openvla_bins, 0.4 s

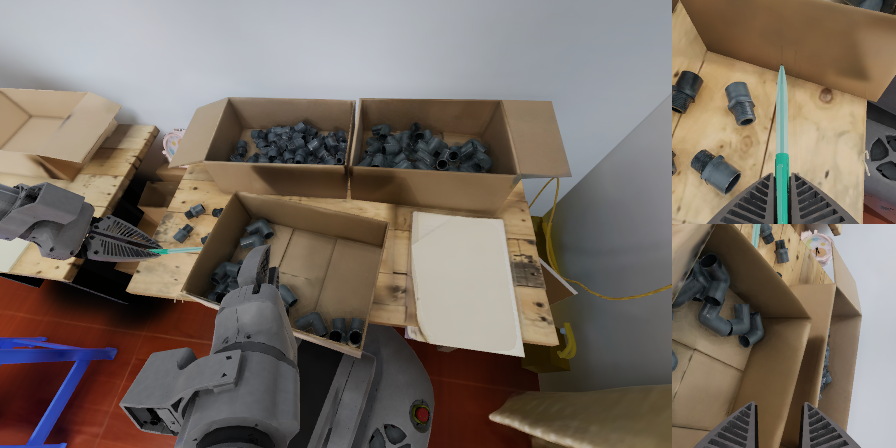R -98 55 413, -12 -42 90, -18 -88 -43, 31. L -372 55 591, 58 36 73, 5 88 -47, 8. Base. Camera 571, -8 -49 -87

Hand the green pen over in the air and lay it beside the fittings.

128 129 129 128 128 128 69 130 146 150 125 129 132 5 128 128 128
